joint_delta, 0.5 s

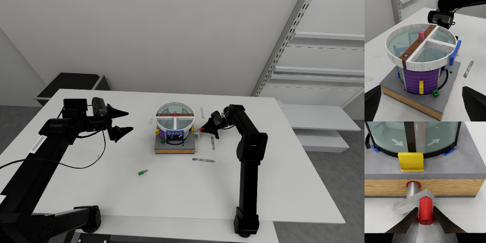R joints 1 144 126 -79 -59 -96, 463 -163 47, -4 86 -51, 100 5 -1, 16. L joints 4 73 73 -39 56 37, 329 185 263, 47 -80 -37, -86 -51 0, 87. Camera -59 -33 739, 64 -1 -77, 2 -100 3

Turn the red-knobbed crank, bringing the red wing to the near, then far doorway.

R500465460511495505484 L500500500500500500501
